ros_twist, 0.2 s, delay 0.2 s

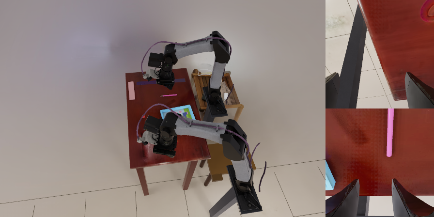R 267 -325 111, 13 2 -99, -3 -100 -2, 29. L 318 74 111, 10 0 -100, -24 -97 -2, 56. Camera 411 487 1076, -7 -56 -82, -99 13 0

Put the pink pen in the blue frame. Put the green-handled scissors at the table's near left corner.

right_twist: {linear: {x: 0.005, y: -0.012, z: -0.080}, angular: {x: -0.01, y: 0.09, z: 0.02}}
right_gripper: {position: 0.028}
left_twist: {linear: {x: 0.028, y: -0.098, z: -0.075}, angular: {x: 0.05, y: 0.10, z: -0.08}}
left_gripper: {position: 0.056}
